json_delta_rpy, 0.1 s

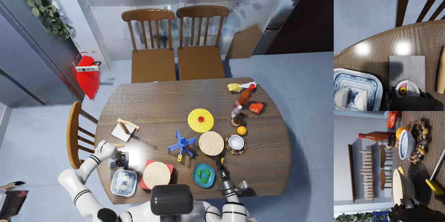R 285 -311 66, 97 20 -11, -11 -3 -99, 18. L 324 291 30, 0 -1 -100, 100 -2 0, 55. Camera 71 -10 1302, 42 -1 -91, -5 -100 -2

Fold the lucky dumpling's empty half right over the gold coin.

{"left": {"position": {"x": -0.9, "y": -0.3, "z": 0.1}, "rotation": {"roll": 0.2, "pitch": -0.1, "yaw": -0.2}, "grip": 0.72}}
